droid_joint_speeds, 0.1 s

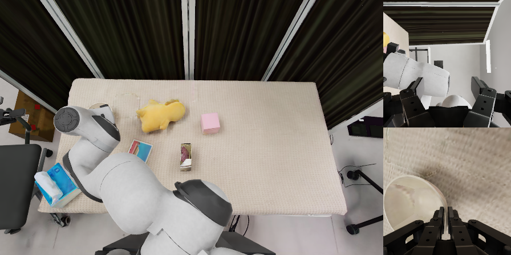R joints 61 60 -13 -69 1 146 76, 532 389 58, 32 14 -94, -86 -38 -35, 5. L joints 43 38 17 -89 -71 47 1, 464 517 352, 21 -97 8, -1 8 100, 65. Camera 220 7 871, 36 0 -93, 3 -100 1

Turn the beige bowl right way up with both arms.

[-0.01, 0.00, 0.02, 0.00, -0.04, 0.01, 0.02, 1.00, 0.00, 0.01, 0.00, 0.01, 0.00, -0.01, -0.01, 0.24]
